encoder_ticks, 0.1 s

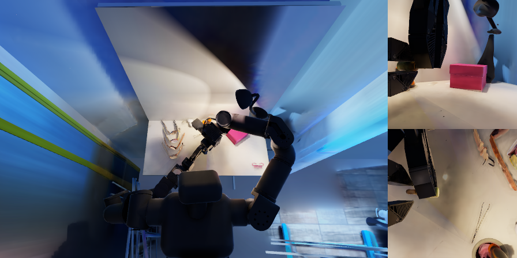R joints -110 -32 108 -103 -165 61 -58, 340 -62 91, -5 4 -100, 66 -75 -6, 23. L joints -3 46 -63 -134 -70 32 -2, 363 -32 79, 79 -61 -6, -7 0 -100, 15. Camera -9 1 1198, 40 1 -92, 1 -100 -1
798,1686,3276,878,172,2740,1392,23,2013,2575,1333,526,1246,2415,2023,15

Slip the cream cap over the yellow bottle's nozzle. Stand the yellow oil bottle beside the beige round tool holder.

829,1614,3214,772,303,2741,1442,24,2017,2575,1340,523,1278,2410,2033,0
